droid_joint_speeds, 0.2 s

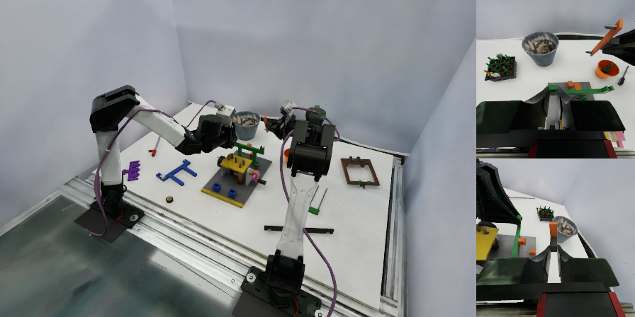R joints 10 126 83 43 -69 -21, 508 -61 171, 19 98 0, 92 -18 36, 14. L joints -42 103 52 35 -39 -10, 424 68 133, 98 -2 -21, -2 -100 1, 18. Camera -290 -340 692, 68 37 -63, 47 -88 -1

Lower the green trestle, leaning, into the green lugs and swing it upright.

[-0.05, 0.23, -0.23, 0.62, -0.27, -0.07, 1.00, 0.00, 0.00, 0.00, 0.00, 0.00, 0.00, 1.00]
